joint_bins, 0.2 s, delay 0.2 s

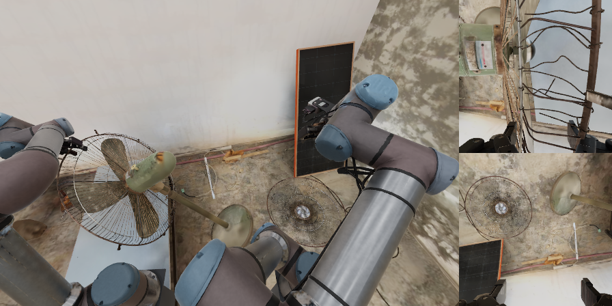R joints 45 -126 109 -93 -70 -41, 375 -367 803, 47 2 -88, 1 100 2, 88. L joints 122 -64 81 -115 -116 23, 576 688 597, 35 -30 -89, -8 93 -35, 63. Camera -129 -56 1294, 68 -1 -73, -4 -100 -3

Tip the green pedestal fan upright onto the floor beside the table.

128 128 128 128 128 128 255 124 123 132 126 130 124 61
